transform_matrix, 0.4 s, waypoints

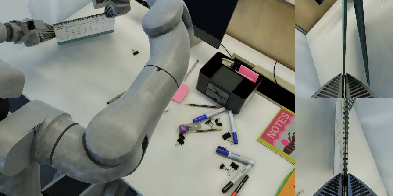R 640 209 207, 25 52 -82, 53 64 56, 7. L 544 414 89, 79 -13 -60, -55 -60 -58, 3. Camera -159 -395 1074, 50 27 -82, 48 -88 1
right matrix: -0.810 0.530 0.249 0.640 0.574 0.636 0.516 0.209 0.115 0.561 -0.820 0.207; gripper: 0.007
left matrix: 0.289 -0.546 0.786 0.544 -0.788 -0.602 -0.129 0.414 0.544 -0.582 -0.604 0.089; gripper: 0.003

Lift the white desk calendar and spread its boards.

right matrix: -0.823 0.513 0.244 0.651 0.556 0.638 0.533 0.214 0.118 0.574 -0.810 0.194; gripper: 0.005
left matrix: 0.312 -0.518 0.796 0.550 -0.783 -0.615 -0.094 0.417 0.538 -0.594 -0.598 0.075; gripper: 0.000
